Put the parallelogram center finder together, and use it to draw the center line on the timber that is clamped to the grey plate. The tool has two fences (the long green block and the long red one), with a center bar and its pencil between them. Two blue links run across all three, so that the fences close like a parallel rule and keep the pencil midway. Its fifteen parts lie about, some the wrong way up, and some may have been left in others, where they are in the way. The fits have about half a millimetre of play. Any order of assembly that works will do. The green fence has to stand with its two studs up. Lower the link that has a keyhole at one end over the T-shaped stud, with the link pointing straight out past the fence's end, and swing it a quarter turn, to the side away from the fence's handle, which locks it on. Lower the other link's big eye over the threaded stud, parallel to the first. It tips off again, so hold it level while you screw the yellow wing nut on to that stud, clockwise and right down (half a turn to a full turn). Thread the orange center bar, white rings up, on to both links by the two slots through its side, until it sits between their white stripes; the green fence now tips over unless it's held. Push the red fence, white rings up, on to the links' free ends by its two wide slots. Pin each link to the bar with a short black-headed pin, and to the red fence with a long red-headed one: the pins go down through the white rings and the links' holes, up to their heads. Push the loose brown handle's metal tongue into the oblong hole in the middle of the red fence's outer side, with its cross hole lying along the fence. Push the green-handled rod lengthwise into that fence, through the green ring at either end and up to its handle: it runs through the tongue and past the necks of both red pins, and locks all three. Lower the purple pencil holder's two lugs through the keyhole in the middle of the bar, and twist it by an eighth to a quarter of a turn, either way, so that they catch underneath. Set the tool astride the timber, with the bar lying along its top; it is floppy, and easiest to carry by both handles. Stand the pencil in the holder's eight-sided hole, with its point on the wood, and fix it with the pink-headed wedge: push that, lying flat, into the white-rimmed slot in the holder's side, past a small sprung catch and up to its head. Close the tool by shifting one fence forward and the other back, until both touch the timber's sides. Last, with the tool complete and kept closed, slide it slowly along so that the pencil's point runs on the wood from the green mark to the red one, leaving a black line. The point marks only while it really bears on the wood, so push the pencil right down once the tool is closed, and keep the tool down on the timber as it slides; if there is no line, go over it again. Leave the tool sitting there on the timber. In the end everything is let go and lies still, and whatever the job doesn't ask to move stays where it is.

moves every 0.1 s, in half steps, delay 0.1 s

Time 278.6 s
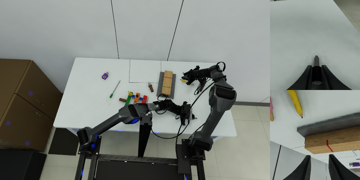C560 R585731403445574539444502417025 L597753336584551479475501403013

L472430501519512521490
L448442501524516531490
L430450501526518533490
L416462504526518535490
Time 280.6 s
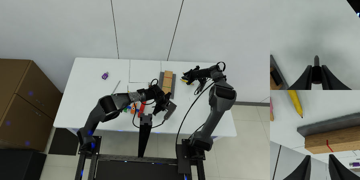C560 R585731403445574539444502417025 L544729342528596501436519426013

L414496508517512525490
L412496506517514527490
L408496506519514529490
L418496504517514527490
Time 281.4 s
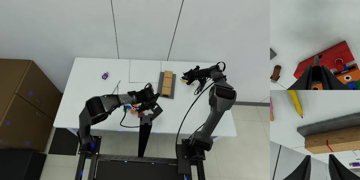C560 R585731403445574539444502417025 L519727345503598519422515439013

L414504508522516531490
L430504505517512527490
L434508505517512527490
L440510505517510525490
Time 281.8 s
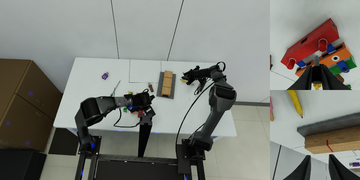C560 R585731403445574539444502417025 L509727347492595530416510447013

L440512503517510525490
L450516502515510523490
L462518502515508521490
L470518501513506519490
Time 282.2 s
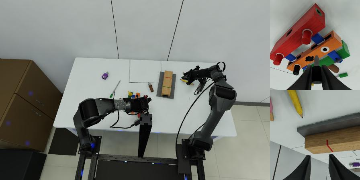C560 R585731403445574539444502417025 L502729347484591539412505453013

L474518501511506517490
L478518501507504516490
L480520501505502512490
L484520499502500510490
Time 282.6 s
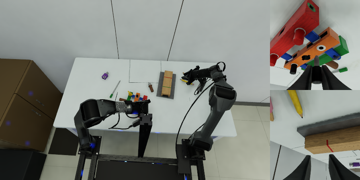C560 R585731403445574539444502417025 L500731348481587544410503456013

L486524499500500508490
L488522499
L490518498
L490512498
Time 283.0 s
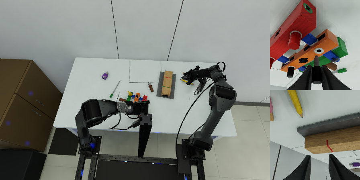C560 R585731403445574539444502417025 L499733348479587545411501455013

L490510498
L490508500
L492508500
L494506500
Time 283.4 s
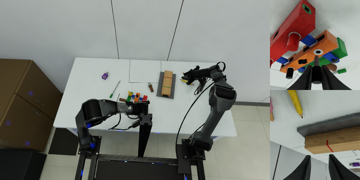C560 R585731403445574539444502417025 L499734348478587545410500455013

L494504500
L496502500
hold
hold
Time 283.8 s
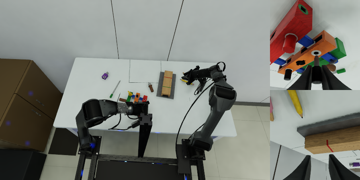C560 R585731403445574539444502417025 L498734347477586545410499456013

hold
L500502502500500500509
L498504504
L498506504
L498508502
L498510502
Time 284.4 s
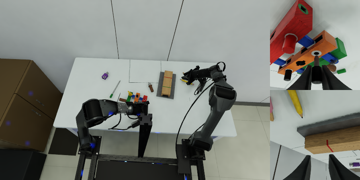C560 R585731403445574539444502417025 L498735348477586545410499456014

L500512502
L500512502
L500512500
L498508500
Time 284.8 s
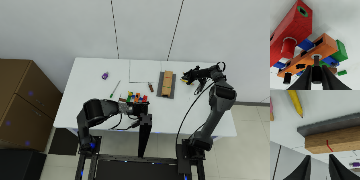C560 R585731403445574539444502417025 L498737348477586545410499456014

L498504500
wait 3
L498502502
L496504502
L496508502
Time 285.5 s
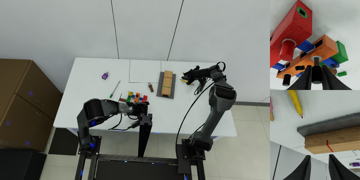C560 R585731403445574539444502417025 L498737348477586545410499456014

L498510500
L498512500
L498512500
L500508500
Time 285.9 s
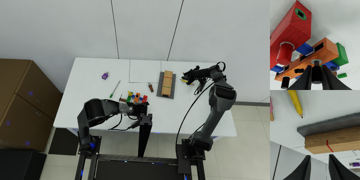C560 R585731403445574539444502417025 L497739348478586545410499456014

L500506500
L500502500
L498500498
L498500498
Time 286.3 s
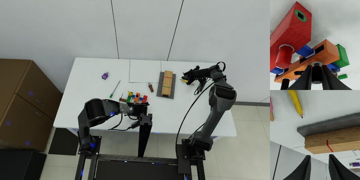C560 R585731403445574539444502417025 L498740348477586545410499456014

hold
L500504498
L500506498
L500510498
L500512498
L500508498
L500504498
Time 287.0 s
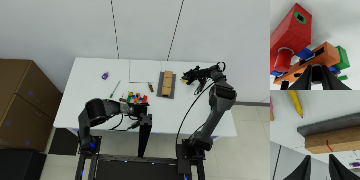C560 R585731403445574539444502417025 L497741348477586545410500456014

L498504498
L498504498
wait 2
R496498500504486494517 L500502500500500500514
R492496500509474488517 L500500500500500500512
R486494499511462483508 L504484490500500500506
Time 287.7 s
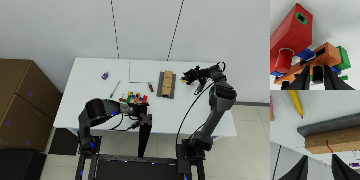C560 R585731403446575538446504416037 L498741348478586545410500456022

R482496499513458481500 L507468482
R476498497511456481500 L507448472500502500500
R472502495511456479500 L509430470502504500500
R472504493511460481500 L481438481504510500500
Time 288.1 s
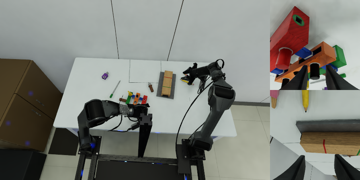C560 R583729403446578533465515407042 L498738346477586546410499457025

R472506493509462484500 L449454490506516500500
R476504495507468486500 L432470497506518502500
R476502495507470488500 L428486507506520502500
R474504495509470488500 L429494515508522502500
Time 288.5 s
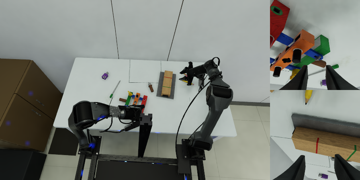C560 R579730402448581527485523404042 L489732343480585549407499463025

R472504495509470488500 L433498519508520500500
R466502494509466484500 L435500519508522500500
R462502494511462481500 L437500521508526500500
R458500494515458479500 L461496516506520500500
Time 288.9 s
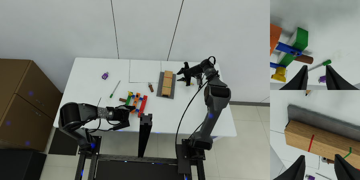C560 R574731401449583522503527404042 L476733345484583553404498473025

R456500494515456479500 L486492511506512498500
R454500494517458479500 L504488508504506496500
R454500494517458479500 L506490508
R452500494517458479500 L506490508
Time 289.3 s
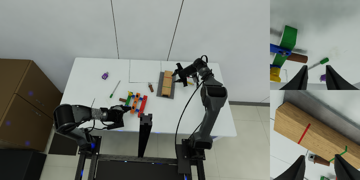C560 R566732398454587516528531409042 L472734345487582555402498480025

R452504492517458479500 L506490506
R451506490517458479500 L504490506
R451508490517460479500 L504492504
R451510488515460479500 L504494504
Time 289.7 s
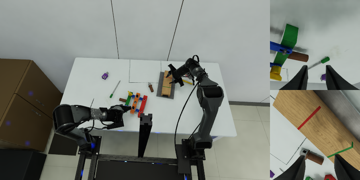C560 R558733397459590513551535421042 L472733346488582556402499480025

R451510488515458479500 L504496502
R453510488515458479500 L504496502
R455510490517458479500
R455510490517458479500
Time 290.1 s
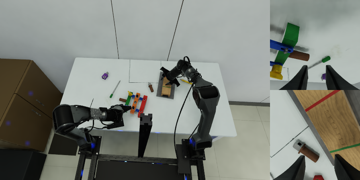C560 R549734394466593511571533438042 L473733346488582556402499481025

R455510490517458479500
R457510490517458479500
R459510490515458479500
R462512492515458479500
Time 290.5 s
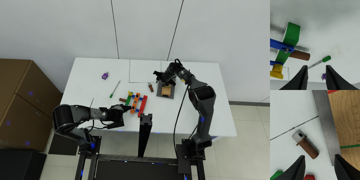C560 R542736392474596512586529458042 L473733346488582556402500481025

R464512492515460481500
R468514494517458481500
R472516495515460481500
R480514497511470485500
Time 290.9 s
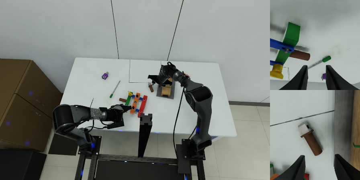C560 R536737389480597515596522481042 L473733346488582556402500481025

R484514499509472486500
R486514499509474486500
R486516497509474486500
R486516497511470483500
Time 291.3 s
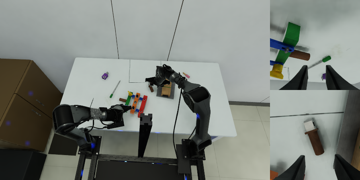C560 R534738389485597517599516496042 L473733346488582556402500480025

R486516497513464481500
R490514498509472486500
R492514500509470486500
R494514500511466483500
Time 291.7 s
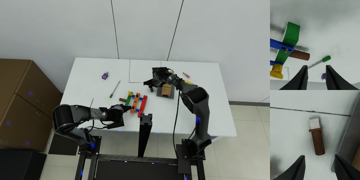C560 R532740388490597520599508513042 L473733346488582556402499480025

R496512500509472488500
R496508500506482492500
R498504502504492496500
R498504504
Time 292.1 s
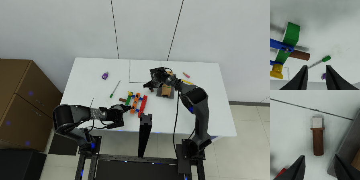C560 R532741387492597523597502525042 L473733346488582556402499480025

R496504504
R496502502
R496502502
R498504502
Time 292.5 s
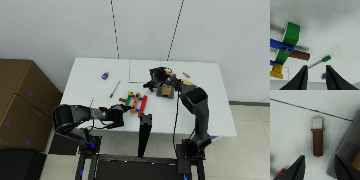C560 R532741387493597523597501526042 L473733346488582556402499480025

hold
hold
hold
hold
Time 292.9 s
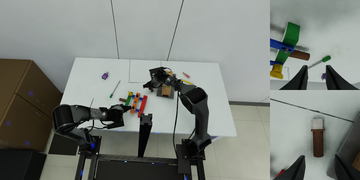C560 R531741388493597524596501526042 L473733346488582556402499480025

hold
R500520506
R501536512
R500534510
R500534510
R500532508
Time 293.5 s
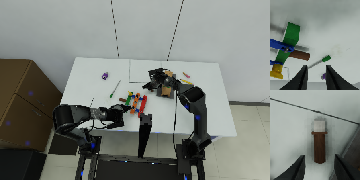C560 R531746389493597523596501527042 L473733346488582556402499480025

R500526508
R502524508
R502520508
R502518508
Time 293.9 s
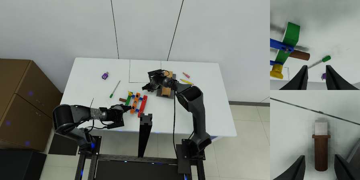C560 R530751389493597523596500528042 L473733346488582556402499480025

R504516508
R504514510
R504510510
R504508510
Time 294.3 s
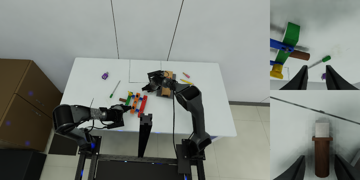C560 R530754390493597523596500528042 L473733346488582556402499480025

R502506510
R502502510
R502498510
R504498508
